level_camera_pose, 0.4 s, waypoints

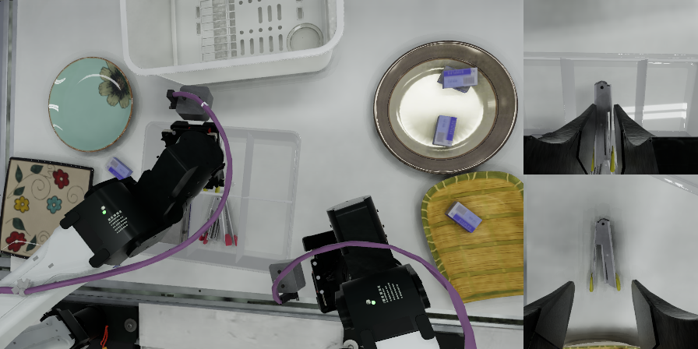R 13 643 -124, -36 93 -9, -24 0 97, 58. L -211 609 49, 4 82 57, 100 2 -9, 17. Camera 707, -20 98 2, 98 20 0
R503661219464593491476500597058 L447652262504582557600502491017

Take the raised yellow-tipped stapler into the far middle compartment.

R503669218465593493477499597058 L447663262505582557600501491001
